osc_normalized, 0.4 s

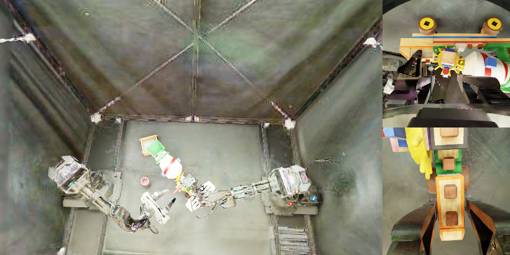R -30 -24 110, 23 20 -95, 71 -70 2, 31. L -47 95 183, 63 -59 -51, 69 73 1, 40. Camera -219 11 1244, 44 0 -90, 3 -100 2

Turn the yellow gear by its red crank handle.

[0.000, 0.000, 0.000, 0.000, 0.000, 0.000, 1.00, 0.020, -0.018, -0.009, -0.003, -0.009, -0.015, -0.48]
